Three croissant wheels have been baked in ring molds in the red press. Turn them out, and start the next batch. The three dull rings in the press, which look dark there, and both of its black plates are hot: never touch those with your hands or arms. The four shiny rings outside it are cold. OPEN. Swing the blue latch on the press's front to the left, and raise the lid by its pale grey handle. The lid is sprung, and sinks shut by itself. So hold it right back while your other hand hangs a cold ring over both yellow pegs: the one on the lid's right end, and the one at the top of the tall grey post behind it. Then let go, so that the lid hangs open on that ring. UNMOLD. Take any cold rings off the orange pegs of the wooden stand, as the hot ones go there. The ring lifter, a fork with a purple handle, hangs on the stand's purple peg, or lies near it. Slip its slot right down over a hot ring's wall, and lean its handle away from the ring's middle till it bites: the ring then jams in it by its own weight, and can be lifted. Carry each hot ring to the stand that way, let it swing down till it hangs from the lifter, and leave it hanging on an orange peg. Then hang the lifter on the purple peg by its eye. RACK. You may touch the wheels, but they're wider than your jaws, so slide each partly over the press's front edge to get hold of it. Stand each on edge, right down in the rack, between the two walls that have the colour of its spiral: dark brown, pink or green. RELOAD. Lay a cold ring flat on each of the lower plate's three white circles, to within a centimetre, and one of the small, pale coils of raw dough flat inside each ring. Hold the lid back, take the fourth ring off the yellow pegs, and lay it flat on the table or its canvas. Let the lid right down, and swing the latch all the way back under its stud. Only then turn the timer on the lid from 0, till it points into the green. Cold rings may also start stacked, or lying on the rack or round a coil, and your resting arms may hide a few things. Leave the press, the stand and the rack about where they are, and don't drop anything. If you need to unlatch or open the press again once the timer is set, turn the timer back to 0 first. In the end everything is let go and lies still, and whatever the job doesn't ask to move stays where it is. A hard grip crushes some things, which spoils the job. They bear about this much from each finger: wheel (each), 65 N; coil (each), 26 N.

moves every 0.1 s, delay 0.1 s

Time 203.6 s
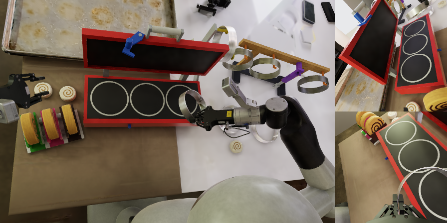C565 R567671311420560503528533590003e675650258 L458665323568547557527557422035e426647208

R456494512500491504498e476507546
R448494510500489502498e468502552
R441496507502487500498e461495555
R437499502503486497498e454487554
R436502498504486493498e448478550
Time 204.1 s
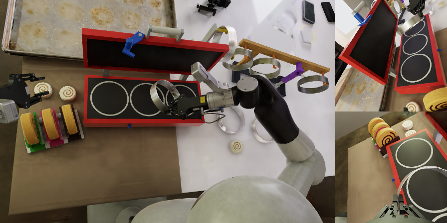C565 R538671315421560487508532594003e655647282 L458665323568547557527557422035e426647208

R438506496507487490498e444470545
R442510495509488487498e442464536
R449513497511489485498e441461528
R457514499512490485498e442460519
R466513501513492485498e448462510
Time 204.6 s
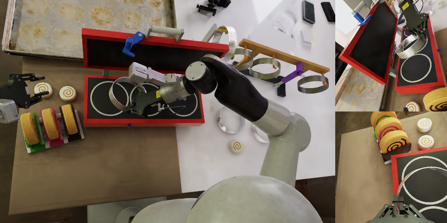C565 R512678313440579485496515599003e628633296 L458665323568547557527557422035e426647208

R474512504513494486498e454466504
R481509505511496488498e462472500
R487506505509497491498e472479498
R493503503506498495498e484487498
R498501502503499498498e494494499
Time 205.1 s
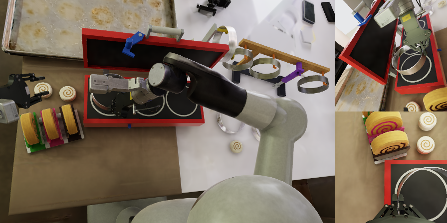C565 R505682314454589495491500600003e613622297 L458665323568547557527557422035e426647208

hold
hold
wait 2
R499510500e500506502
R500529500e502516504
R501535497500500500498e503518505
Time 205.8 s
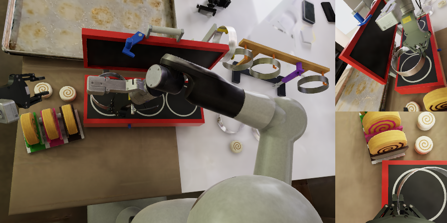C565 R505688315454589497491498600003e612622297 L458665323568547557527557422035e426647208

R502521497e503511503
R501505499
hold
hold
hold
R500499500500500501520
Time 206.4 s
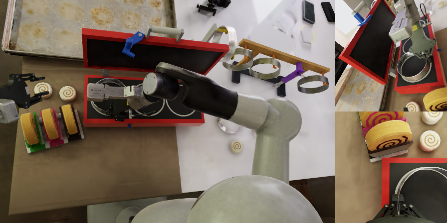C565 R505691314454589497491499600003e612626298 L458665323568547557527557422034e426647208

R501499500500500500520
R501500500500500500515
hold
Re499495499
Re499495499
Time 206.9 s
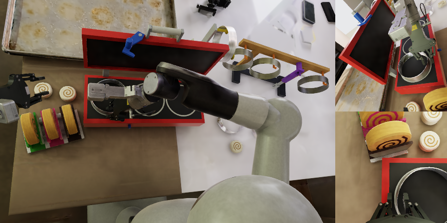C565 R505691314453588496491499600022e612626298 L458665323568547557527557422034e426647208

hold
hold
hold
R505494501e507496498
R521478503502499503500e525487494
R538461504504498505500e546479487
